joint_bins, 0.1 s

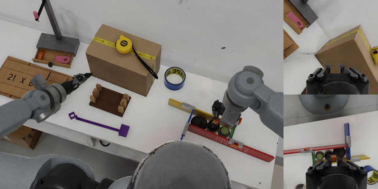R joints 10 54 -57 104 -16 15 -81, 432 -75 194, 7 10 -99, 15 98 11, 14. L joints 114 -12 -34 -96 -134 0 8, 479 447 114, 81 -20 -55, 37 -56 75, 24. Camera -80 18 1300, 42 15 -90, 34 -94 0

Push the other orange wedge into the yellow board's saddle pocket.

131 125 124 128 130 134 125 0 115 127 136 136 137 135 127 61
